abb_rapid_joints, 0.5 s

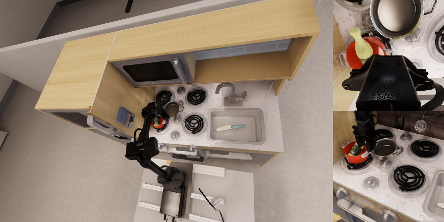R joints 18 10 21 5 56 23, 292 103 156, 1 7 -100, -15 -99 -7, 33. Camera 5 -249 940, 36 37 -86, 16 -93 -33
MoveAbsJ [17.9,9.8,21.3,5.0,55.6,22.6], vmax, fine, tool0;
g_MoveTo 32.6;

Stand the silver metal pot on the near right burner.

MoveAbsJ [8.2,16.0,21.5,3.6,42.9,40.0], vmax, fine, tool0;
g_MoveTo 25.5;
